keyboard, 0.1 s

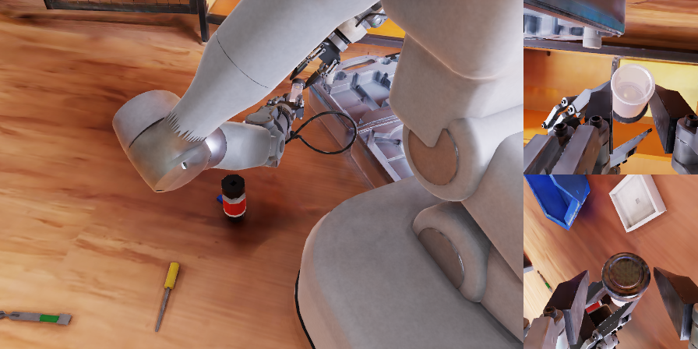R 99 689 928, -67 68 -30, 66 73 19, 51. L 90 709 897, 32 29 90, -95 12 30, 25. Camera 867, 0 75 66, 100 0 0

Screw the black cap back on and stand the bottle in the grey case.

R> x1 L> x25
